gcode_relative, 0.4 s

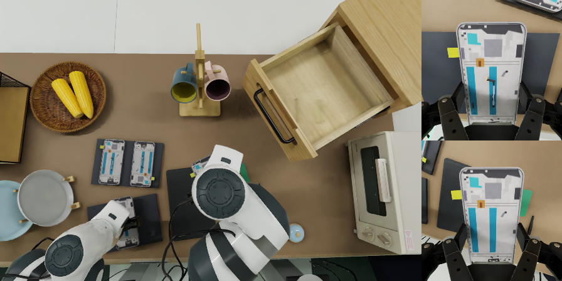R 445 -3 203, 0 -2 -100, 41 -91 2, 76. L 325 294 56, 0 0 -100, 18 -98 0, 76. Camera 468 28 873, 16 -4 -99, -2 -100 3

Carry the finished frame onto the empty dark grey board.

T1 G91 G1 X-41.8 Y52.2 Z-81.4 A0.1 B-0.1 C-11.0 S60.3
T2 G91 G1 X-6.4 Y21.3 Z-32.6 A0.0 B0.0 C0.1 S60.3
